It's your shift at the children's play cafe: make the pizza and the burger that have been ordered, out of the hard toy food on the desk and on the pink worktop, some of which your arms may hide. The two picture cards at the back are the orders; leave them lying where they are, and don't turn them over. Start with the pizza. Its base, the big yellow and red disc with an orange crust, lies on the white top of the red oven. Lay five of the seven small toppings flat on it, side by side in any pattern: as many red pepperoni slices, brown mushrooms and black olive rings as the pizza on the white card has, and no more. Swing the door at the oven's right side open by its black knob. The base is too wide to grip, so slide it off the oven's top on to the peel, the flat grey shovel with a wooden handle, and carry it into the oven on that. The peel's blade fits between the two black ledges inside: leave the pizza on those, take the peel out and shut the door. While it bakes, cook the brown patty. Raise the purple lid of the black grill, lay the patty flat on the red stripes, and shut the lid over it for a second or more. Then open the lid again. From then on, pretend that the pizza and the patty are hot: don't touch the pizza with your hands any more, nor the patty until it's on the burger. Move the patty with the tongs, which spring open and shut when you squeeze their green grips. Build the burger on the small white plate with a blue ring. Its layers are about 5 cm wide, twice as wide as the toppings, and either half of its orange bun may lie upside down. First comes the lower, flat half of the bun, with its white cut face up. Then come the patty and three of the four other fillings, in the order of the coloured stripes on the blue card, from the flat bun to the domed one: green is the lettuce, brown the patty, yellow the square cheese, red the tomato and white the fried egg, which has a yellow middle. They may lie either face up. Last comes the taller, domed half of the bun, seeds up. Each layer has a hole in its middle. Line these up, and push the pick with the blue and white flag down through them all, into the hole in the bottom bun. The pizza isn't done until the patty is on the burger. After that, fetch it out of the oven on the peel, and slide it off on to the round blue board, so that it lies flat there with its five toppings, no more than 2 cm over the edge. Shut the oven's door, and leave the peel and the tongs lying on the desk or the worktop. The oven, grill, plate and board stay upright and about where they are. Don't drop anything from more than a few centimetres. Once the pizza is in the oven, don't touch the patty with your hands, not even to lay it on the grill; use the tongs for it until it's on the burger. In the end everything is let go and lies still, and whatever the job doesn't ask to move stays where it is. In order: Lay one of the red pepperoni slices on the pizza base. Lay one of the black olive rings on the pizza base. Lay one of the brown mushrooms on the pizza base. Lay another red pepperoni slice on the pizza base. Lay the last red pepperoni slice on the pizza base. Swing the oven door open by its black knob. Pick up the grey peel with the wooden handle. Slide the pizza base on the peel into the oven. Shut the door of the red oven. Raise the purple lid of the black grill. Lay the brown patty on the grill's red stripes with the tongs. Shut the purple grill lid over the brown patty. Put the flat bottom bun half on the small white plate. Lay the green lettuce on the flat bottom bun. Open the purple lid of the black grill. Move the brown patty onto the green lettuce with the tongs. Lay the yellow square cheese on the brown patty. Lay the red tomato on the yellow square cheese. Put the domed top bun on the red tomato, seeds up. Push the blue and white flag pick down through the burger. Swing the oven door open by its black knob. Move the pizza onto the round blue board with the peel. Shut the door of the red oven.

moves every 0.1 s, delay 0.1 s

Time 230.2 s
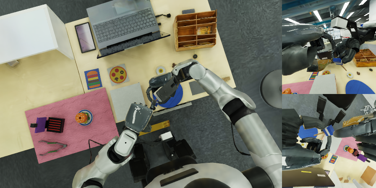C586 R517749263483549414404513526025e599736258 L513739257523587544484548414038e449749179

R497498498e503492507 Le507504497
R498499499e504492507 Le506503498
R501501502
hold
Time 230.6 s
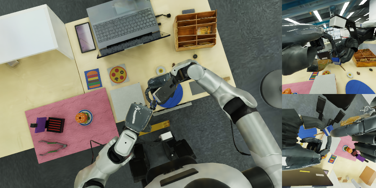C586 R516749263484548414404512525025e599735259 L514739257523587544484548414038e450750178

hold
hold
hold
hold
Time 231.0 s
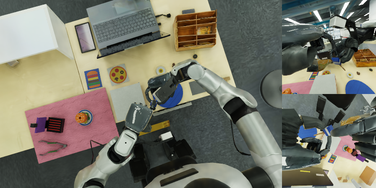C586 R516749263484548414404512525025e599735259 L513739257523587544484548414038e450750178

hold
hold
L501505502
L502509504501499500500
L503512504
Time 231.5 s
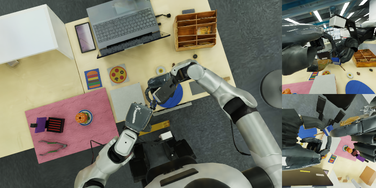C586 R516749263484548414404512525025e599735259 L514741258522586545485549414038e450750178

L503508502
L502506502
L502505503
L501506503
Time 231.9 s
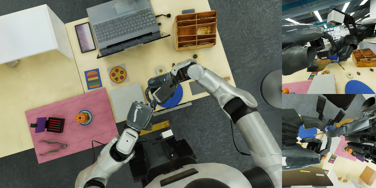C586 R516749263483548414404512525025e599735259 L514743259522586545485549414038e451750178

L502506503
L502506502
L502506502
L501504502500500499480
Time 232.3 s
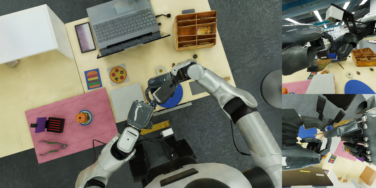C586 R516749263483548414404512525025e599735259 L515745260522586545485549414038e451751178

L500502501500500499480
L500501500500500500493
hold
hold
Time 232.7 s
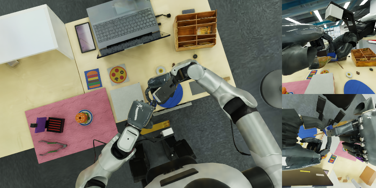C586 R516749263483548414404512525025e599735259 L515745260523586545485549414016e451751177

hold
hold
L500501500499500500484
L500501500499500500484
L500500500500500500492
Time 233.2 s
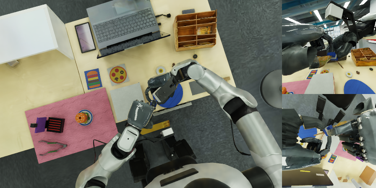C586 R516749263483548414404512525025e599735259 L515746260523586545485549414012e451751177

L500500500500500500492
L500500500500500500492
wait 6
R500500500500500500514
R500500500500500500507e501496503
R500500500500500500505e501496503
hold
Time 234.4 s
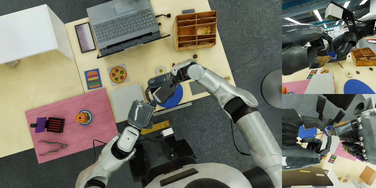C586 R516749263483548414404512525025e600734259 L515746260523586545485549414012e451751177

hold
hold
R500500500499500500514
R500500500500500500514
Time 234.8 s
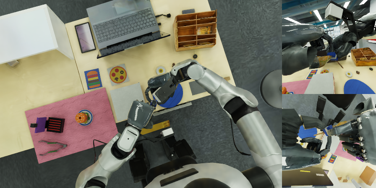C586 R516749263483548414404512525029e600734260 L515746260523586545485549414012e451751177

R500500500500500500508
hold
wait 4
R504497510
R508495520
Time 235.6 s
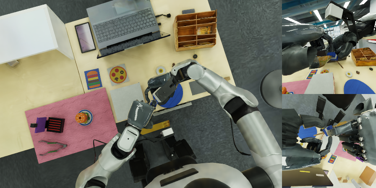C586 R517748264484547413404512524034e600733261 L515746260523586545485549414012e451751177

R510494526501500499512
R510494526501500499512
R509494524500500499519e502477514
R508495520500501499515e502478513
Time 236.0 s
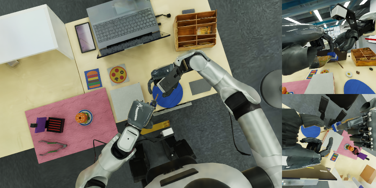C586 R520746273484547413404512524049e599727264 L515746260523586545485549414012e451751177

R507496518501501499509
R504498510
R503499507500500500515
R503499507500499500515
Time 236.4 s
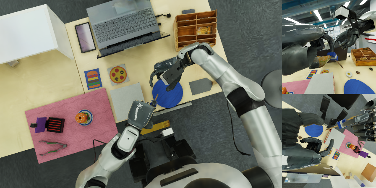C586 R523745279483547414404512525062e600721267 L515746260523586545485549414012e451751177

R503499507501500499509
R502498506e500488505
R502498506e499488505
R503499508
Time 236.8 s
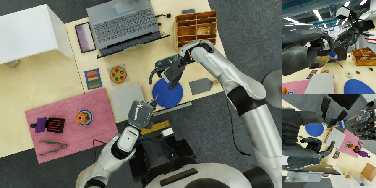C586 R524744281484548414404512525068e599718269 L515746260523586545485549414012e451751177

R502499507
R501500503
hold
hold
